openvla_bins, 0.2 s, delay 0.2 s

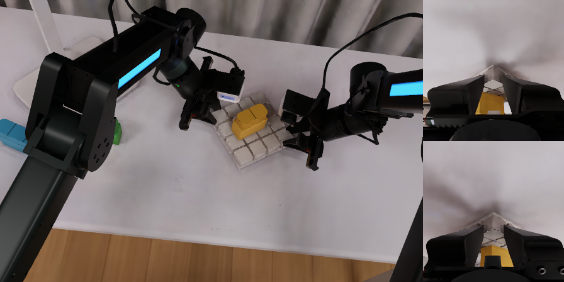R 154 -7 836, -63 21 75, -28 84 -47, 26. L 8 -51 846, 48 55 68, 28 -83 47, 26. Camera 739, 9 -47 -88

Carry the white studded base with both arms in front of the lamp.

127 123 114 127 128 128 0 127 124 114 127 127 127 0
